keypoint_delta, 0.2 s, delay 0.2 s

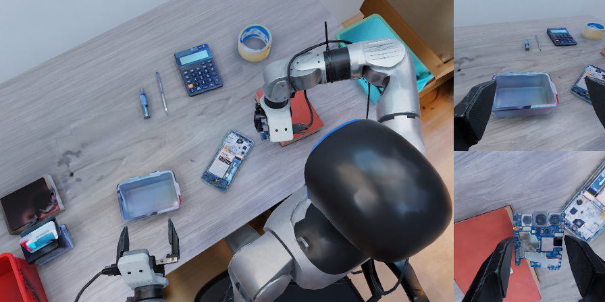R 105 708 285, 2 98 -21, -99 -1 -12, 49. L -155 630 42, -14 24 96, 99 -6 16, 82. Camera 791, 0 95 30, 100 0 0

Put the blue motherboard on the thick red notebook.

R543521521498500517537501491 L500500500500500500500500500
